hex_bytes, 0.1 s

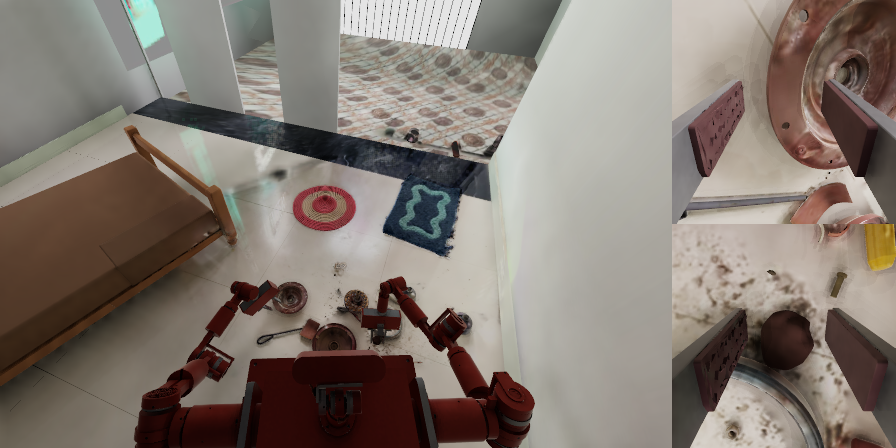R 215 1294 485, -1 95 -32, -100 1 6, 46. L -265 1274 640, 33 92 23, 73 -40 55, 47. Camera 1324, 2 74 68, 100 -2 0

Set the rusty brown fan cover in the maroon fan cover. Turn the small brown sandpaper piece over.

7F67FB8138008008008367FD80182480080080081A
